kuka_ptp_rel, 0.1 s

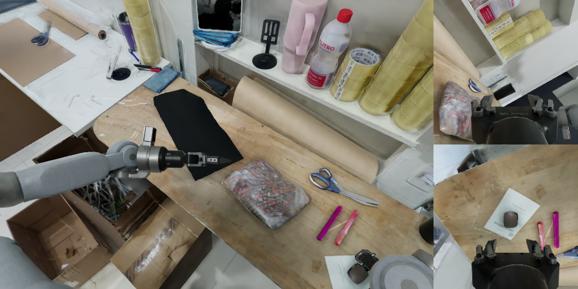R joints -78 -31 49 144 0 -14 -73, 305 -324 110, 32 -27 -91, 64 76 0, 61. L joints 146 17 -82 -102 -128 18 48, 461 91 188, 26 -97 0, -49 -13 87, 73. Camera 98 15 805, 54 16 -82, 28 -96 0

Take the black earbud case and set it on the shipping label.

END
